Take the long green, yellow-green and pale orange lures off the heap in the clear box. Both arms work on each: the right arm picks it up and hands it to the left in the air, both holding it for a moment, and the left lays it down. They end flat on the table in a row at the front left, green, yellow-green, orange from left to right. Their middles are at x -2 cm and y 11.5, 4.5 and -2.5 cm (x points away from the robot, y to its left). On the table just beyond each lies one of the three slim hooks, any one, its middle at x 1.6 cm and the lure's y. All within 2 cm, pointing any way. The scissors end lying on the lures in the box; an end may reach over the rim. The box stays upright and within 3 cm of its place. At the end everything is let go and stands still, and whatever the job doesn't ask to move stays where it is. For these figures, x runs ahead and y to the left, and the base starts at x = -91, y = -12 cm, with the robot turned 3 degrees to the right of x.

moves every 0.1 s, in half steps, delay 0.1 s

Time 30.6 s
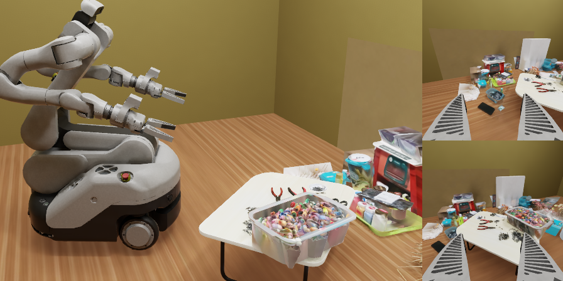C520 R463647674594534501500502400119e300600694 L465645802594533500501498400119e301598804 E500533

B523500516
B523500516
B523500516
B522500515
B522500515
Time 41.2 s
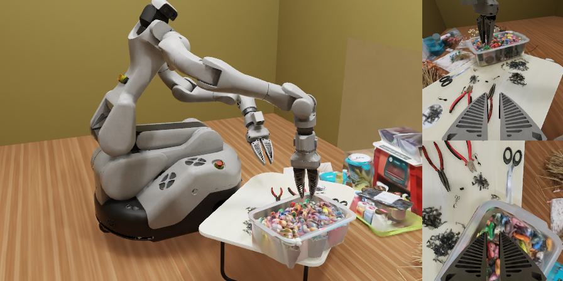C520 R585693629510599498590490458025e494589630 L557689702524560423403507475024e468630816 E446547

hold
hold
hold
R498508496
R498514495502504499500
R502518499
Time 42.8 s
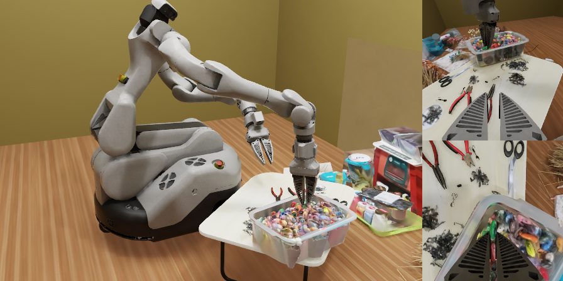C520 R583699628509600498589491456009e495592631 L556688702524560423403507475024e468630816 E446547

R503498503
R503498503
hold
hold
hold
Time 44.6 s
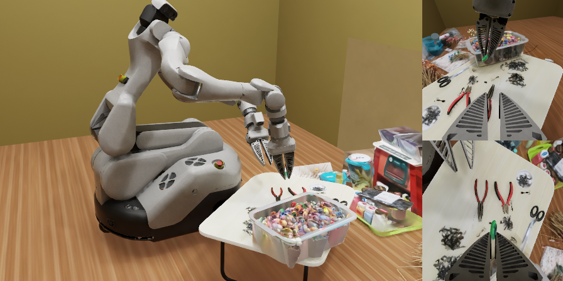C520 R570690668522597512598478501008e474595625 L556689701523560423403506475024e468630815 E446547

R448516589503464492500 L507498486
R462516563501480497500 L507498490
R474518540500492500500 L506496493
R489512516 L505496496
R495504502 L505496498
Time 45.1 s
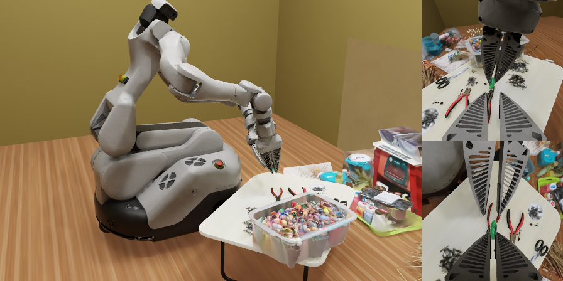C520 R561693686523595520594473520008e471593624 L557689698523560423403506475024e469630813 E446547

R498502496 L504496500
R498504495 L504496500
R498504495 L504498498
R498504495
R497504497
R497502497
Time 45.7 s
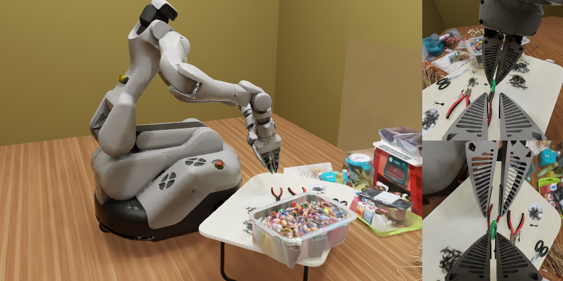C520 R561693686523595519594473520008e471593624 L557689698524560423403507475024e469630813 E446547

hold
hold
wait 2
L500500491
L503500483499500498500
L505500476
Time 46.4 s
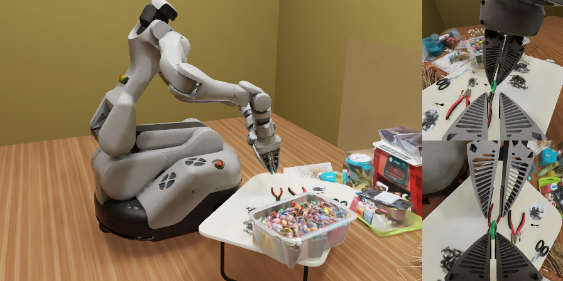C520 R561693686523595519594473520008e471593624 L558689697524560423403507475024e470630812 E446547

L505502472
L504500474
L504498480
L503500488
L501500493
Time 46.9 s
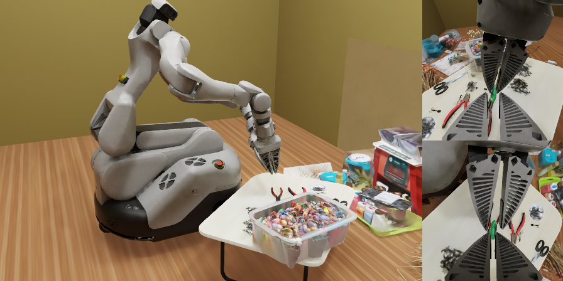C520 R560693686523595519594473520008e471593624 L559690691524559423403507475024e472629808 E446547

L501500497500500500482
L500498500500500500482
hold
hold
hold
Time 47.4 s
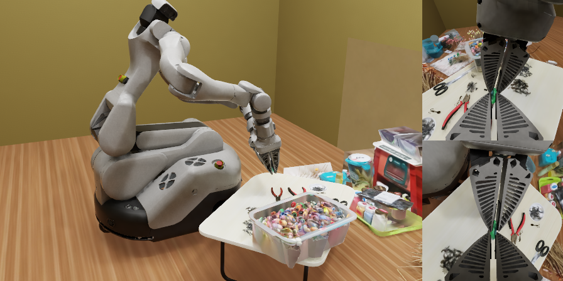C520 R560693686523595519594473520008e471593624 L559690691524559423403508475008e472629807 E446547

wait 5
R502500499500500500517
R502500499500500500517
R502500499500500500510
hold
hold
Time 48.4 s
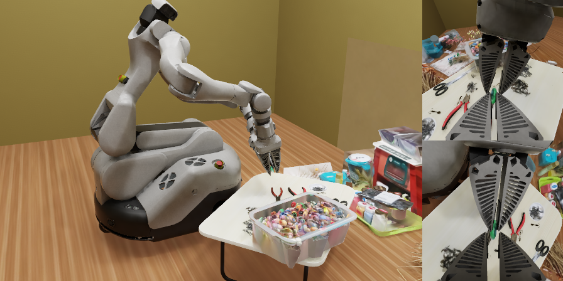C520 R561693685523595519594473520023e471593624 L559689691524559423403508475008e472629808 E446547

hold
R506492480
R514482457
R528480420496504502500 L498508516
R539482395494508505500 L497512532499500503500
R552486381492510506500 L494520555499498507500
R559490382492512506500 L492526571499498507500
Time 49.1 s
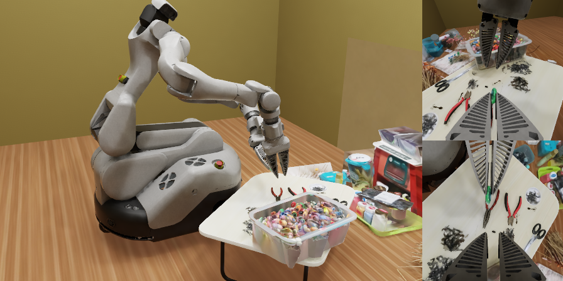C520 R567690668521597515595476518023e471592624 L559691696524559423403506475008e471629811 E446547

R564490384489512505500 L491532583499498507500
R567490385489510505500 L491532587498498510500
R569492388492510506500e570480515 L491532587498498510500
R568496387492512506500e577480520 L492534589500498509500
R558500395489510505500 L492536589500498509500
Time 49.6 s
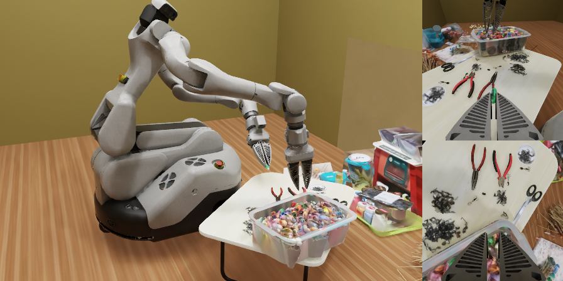C520 R583688637517598504598483510023e485590627 L557698717521560422404498473008e466630821 E446547

R555500408491508504500 L492538591497498508500
R547498438495506502500 L494544586499498507500
R540494456 L495552581499498507500
R534492474497502499500 L498554560
R547478488499502494500 L501556541e518484505
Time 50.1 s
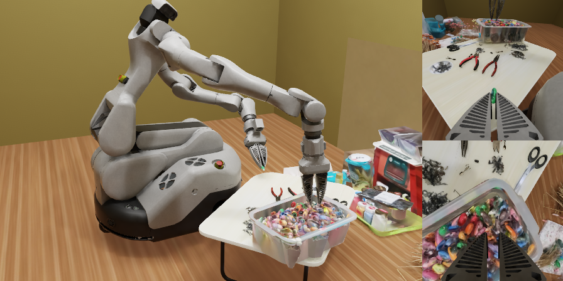C520 R589693616510599496599490505023e499589633 L555709737518560422405491472008e464628828 E446547

R554474493500502491500 L501542517e521484497
R537488486 L507530510
R536490488 L504516500
R542488492504502494500 L504510498
R531494497e523538523 L504504498
